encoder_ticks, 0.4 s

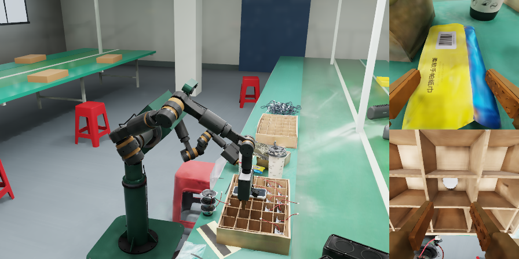R joints 76 68 103 65 -27 59 3, 682 -430 120, 0 -1 -100, -1 -100 1, 35. L joints 18 99 -33 -108 21 90 -42, 637 127 30, 80 -18 -57, -22 -98 0, 62. Base. Camera 778 -1672 897, -22 91 -34, 97 24 0
2917,2817,3217,2786,1742,2716,2077,35,2251,3172,1671,824,2291,3068,1575,62,0,0,2048

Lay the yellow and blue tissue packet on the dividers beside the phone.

2917,2817,3217,2786,1742,2716,2077,35,2249,3176,1672,816,2291,3078,1578,56,0,0,2048
